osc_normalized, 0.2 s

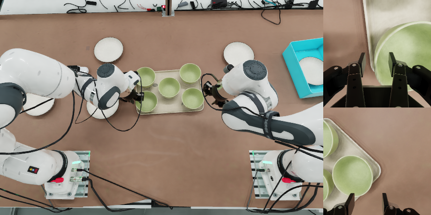R 287 -184 193, 14 14 -98, -70 -69 -20, 46. L 330 181 54, 0 -19 -98, -1 -98 19, 41. Camera -39 22 1038, 32 2 -95, 0 -100 -2

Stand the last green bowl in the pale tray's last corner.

[0.000, 0.000, 0.000, 0.000, 0.000, 0.000, -0.02, -0.001, 0.028, 0.158, 0.000, 0.000, 0.000, -0.03]
